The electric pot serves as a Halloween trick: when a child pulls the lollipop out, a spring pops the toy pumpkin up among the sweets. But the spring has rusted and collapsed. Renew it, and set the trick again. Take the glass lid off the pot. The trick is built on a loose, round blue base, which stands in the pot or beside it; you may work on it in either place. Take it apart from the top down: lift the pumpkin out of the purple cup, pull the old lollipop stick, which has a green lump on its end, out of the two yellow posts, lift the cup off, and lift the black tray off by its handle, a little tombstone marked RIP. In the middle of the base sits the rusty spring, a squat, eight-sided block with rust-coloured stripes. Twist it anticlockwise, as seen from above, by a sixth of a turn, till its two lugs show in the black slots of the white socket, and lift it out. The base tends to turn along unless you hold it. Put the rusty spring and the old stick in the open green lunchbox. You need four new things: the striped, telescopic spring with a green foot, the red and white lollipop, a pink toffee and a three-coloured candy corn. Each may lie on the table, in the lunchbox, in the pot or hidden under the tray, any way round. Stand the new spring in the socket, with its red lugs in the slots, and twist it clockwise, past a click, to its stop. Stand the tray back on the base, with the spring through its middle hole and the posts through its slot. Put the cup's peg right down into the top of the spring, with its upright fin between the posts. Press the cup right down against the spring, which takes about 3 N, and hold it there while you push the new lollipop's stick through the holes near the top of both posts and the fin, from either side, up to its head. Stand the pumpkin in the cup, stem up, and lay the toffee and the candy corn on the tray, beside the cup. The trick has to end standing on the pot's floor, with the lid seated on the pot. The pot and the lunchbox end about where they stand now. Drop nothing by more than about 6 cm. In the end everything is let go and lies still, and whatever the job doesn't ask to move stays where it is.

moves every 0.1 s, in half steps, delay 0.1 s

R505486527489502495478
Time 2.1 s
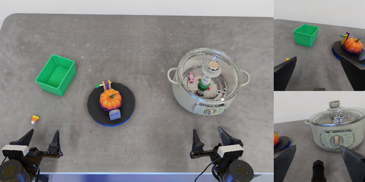C561 R558692322479520596596522517089 L425697321515525596598484489088

R511474552478504490478
R512464554485506489488
R512466554487506490500
R514470560481504489500
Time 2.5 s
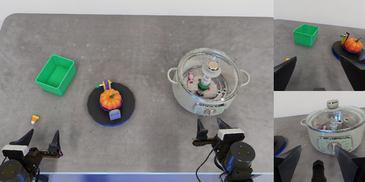C561 R560688330482533593597519512066 L425697321515525596598484489088

R515468562481504489500
R513472561479504488500
R516476560475506488500
R515476562473506487500
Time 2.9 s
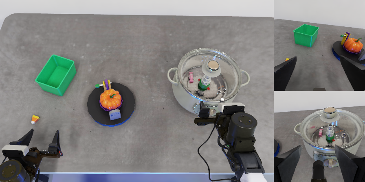C561 R562680343487545588599514507066 L425697321515525596598484489088

R510490536480504491500
R511492534480504491500
R511484547478504490500
R513480552478504490500
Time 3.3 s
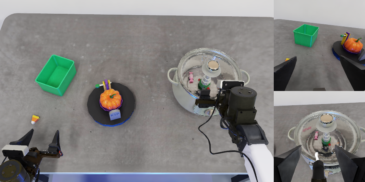C561 R564676353493557582600509502066 L425697321515525596598484489088

R511492534483502494500
R508498526483502494500
R508496526483502494500
R509496524485504493500
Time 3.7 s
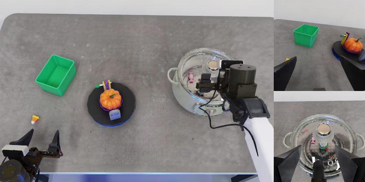C561 R565672360497565576600505500066 L425697321515525596598484489088

R507500519487502494500
R507502514489502495500
R505502513488502497500
R503504512490502498500
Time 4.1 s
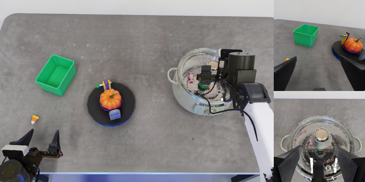C561 R566670364500570572600503498066 L425697321515525596598484489088

R504504511490500498500
R504504511491500496500
R505504509493502497500
R505508504495502497500
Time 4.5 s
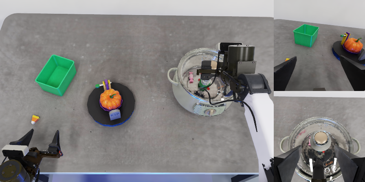C561 R567668367501572569600501497066 L425697321515525596598484489088

R501508503
R501508503
R502508501
R502508501
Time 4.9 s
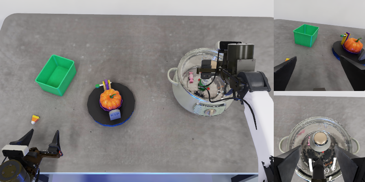C561 R567668367502573568600501497066 L425697321515525596598484489088

R502508501
R502508501
R502504501
hold
hold
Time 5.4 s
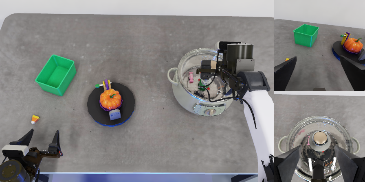C561 R567669367502574568600500497066 L425697321515525596598484489088

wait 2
R501518518487500500500
R502532534476500500500
R501534522478500501500
R500530513484498501500
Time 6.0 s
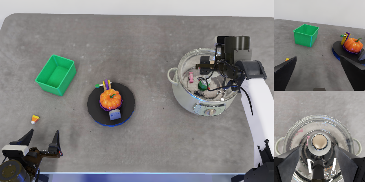C561 R568673371503579561600500496066 L425697321515525596598484489088

R499522517488498501500
R498526519488498501500
R498518510492498503500
R497514507
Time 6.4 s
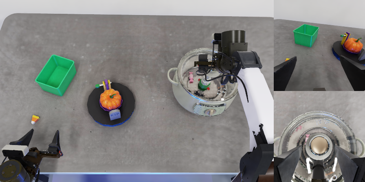C561 R568677375502584554600499496066 L425697321515525596598484489088

R497512507
R498514510
R497514512
R497514512
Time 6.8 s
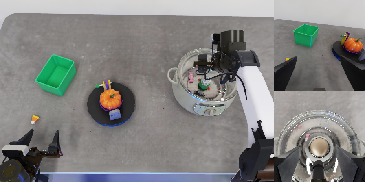C561 R568680376502585553600500496066 L425697321515525596598484489088

R498514510
R497512507
R497506505
R496504505
